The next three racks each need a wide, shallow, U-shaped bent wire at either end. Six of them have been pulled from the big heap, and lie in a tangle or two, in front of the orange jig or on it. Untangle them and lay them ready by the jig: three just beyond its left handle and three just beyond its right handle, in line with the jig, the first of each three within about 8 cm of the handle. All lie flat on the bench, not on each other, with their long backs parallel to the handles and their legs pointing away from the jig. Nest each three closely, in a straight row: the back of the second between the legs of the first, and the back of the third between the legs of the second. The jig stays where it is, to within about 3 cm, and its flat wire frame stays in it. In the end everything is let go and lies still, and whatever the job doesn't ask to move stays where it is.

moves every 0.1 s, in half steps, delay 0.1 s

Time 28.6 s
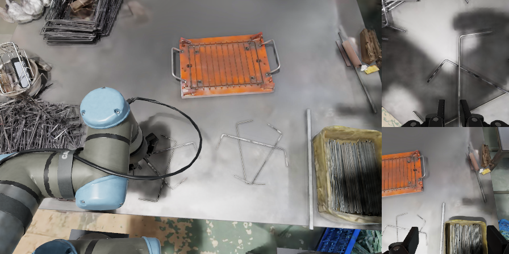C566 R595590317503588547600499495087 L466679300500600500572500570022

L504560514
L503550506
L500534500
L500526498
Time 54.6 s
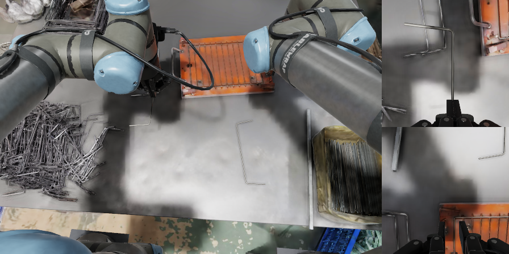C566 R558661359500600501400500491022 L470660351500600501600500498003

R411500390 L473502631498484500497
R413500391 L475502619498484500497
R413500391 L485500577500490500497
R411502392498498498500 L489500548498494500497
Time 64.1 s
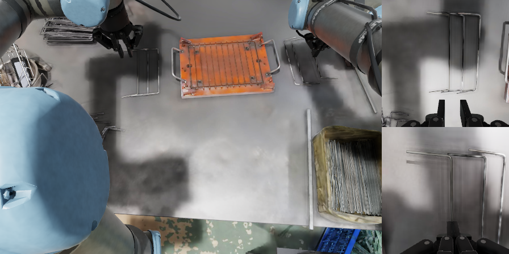C566 R604684398500600499400500492002 L451650372500600499600500509022

R498528498
R494516499
R492512499
R488506498
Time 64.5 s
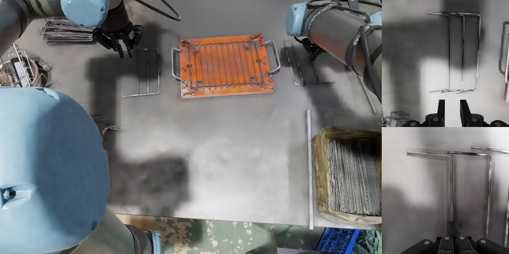C566 R603688398500600499400500492002 L451650372500600499600500509022

R486504498
R488502498
R490498499
R496498499
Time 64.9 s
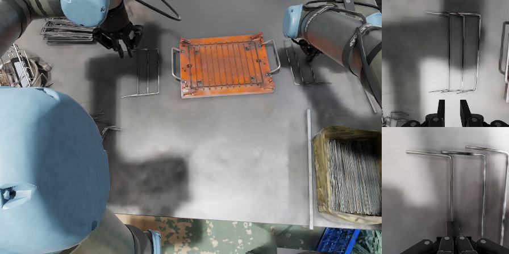C566 R601688397500600499400500492002 L451650372500600499600500509022

R496498501
hold
hold
R498498500500500500514
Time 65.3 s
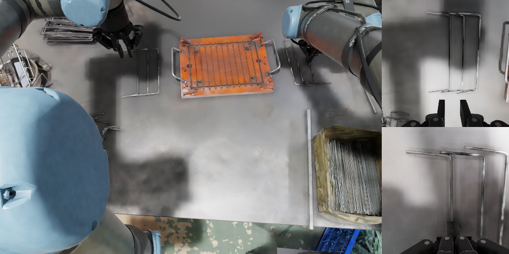C566 R601688397500600499400500492002 L451650372500600499600500509022

R498496500500500500512
R498496500500500500512
hold
hold
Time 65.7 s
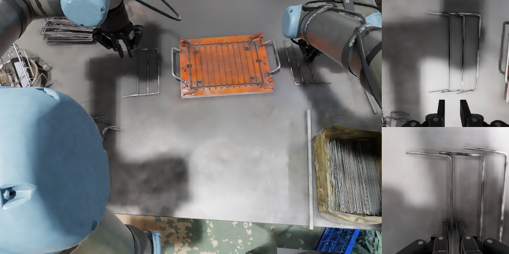C566 R601688397500600499400500492014 L451650372500600499600500509022

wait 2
R500490500
R500482500
R500448500500500500508
R500418500500500500508
R499386508500500500507
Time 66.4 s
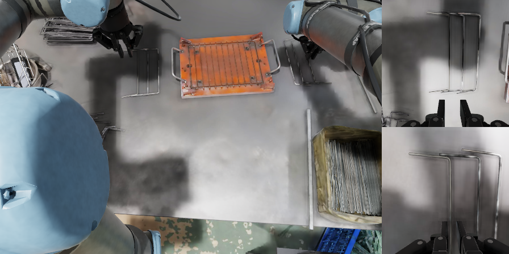C566 R601680397500600499400500492022 L451650372500600499600500509022

R500378514
R497376535
R497380549
R495410559502500500500
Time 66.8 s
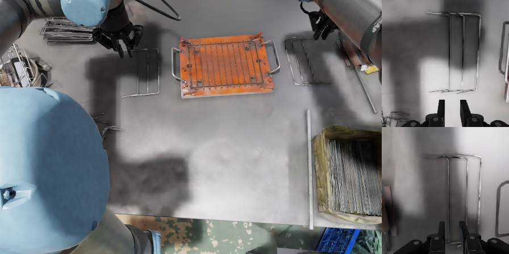C566 R600658403500600499400500492022 L451650372500600499600500509022

R496444555
R497480537
R499494522
R499504506
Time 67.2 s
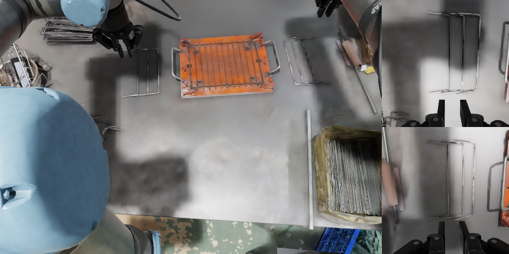C566 R600650410500600500400500492022 L451650372500600499600500509022

R501504504
R500504500
R502506500
R502504500
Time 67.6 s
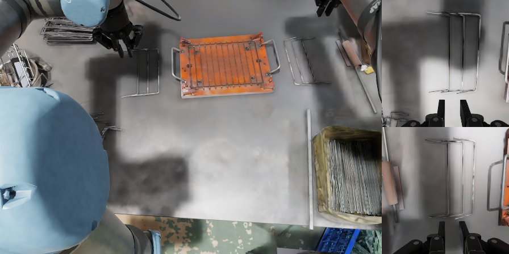C566 R600650411500600500400500492022 L451650372500600499600500509022

R502504500
R500504500
R500506500
R502506500
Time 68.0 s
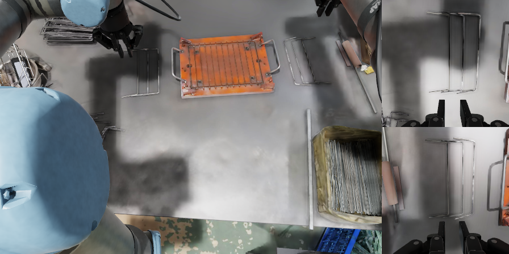C566 R600650411500600500400500492022 L451650372500600499600500509022

R502504500
hold
hold
hold
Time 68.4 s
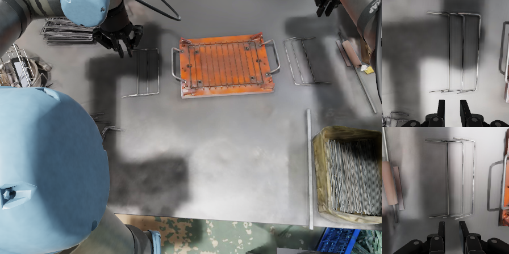C566 R600650411500600499400500492022 L451650372500600499600500509022

hold
hold
hold
hold
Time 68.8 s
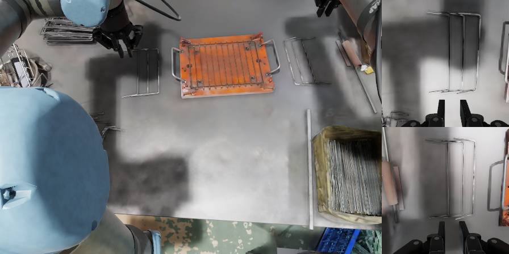C566 R600650411500600499400500492022 L451650372500600499600500509022

done
